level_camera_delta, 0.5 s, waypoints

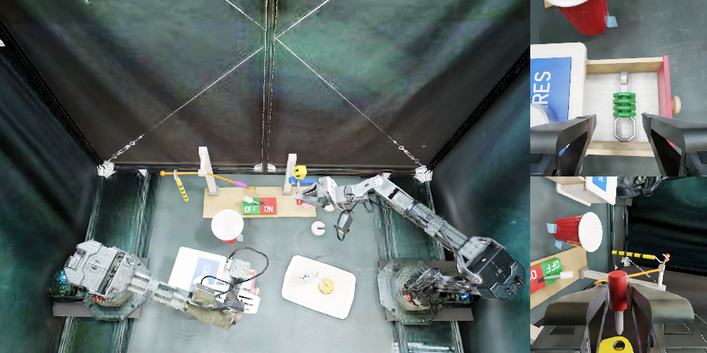R 112 954 409, -90 43 -1, -43 -90 0, 15. L -76 1116 189, 0 88 47, 97 11 -21, 43. Camera 1242, 2 89 45, 100 -2 0

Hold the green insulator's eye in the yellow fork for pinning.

R500500500500500500485 L504502517500500500501
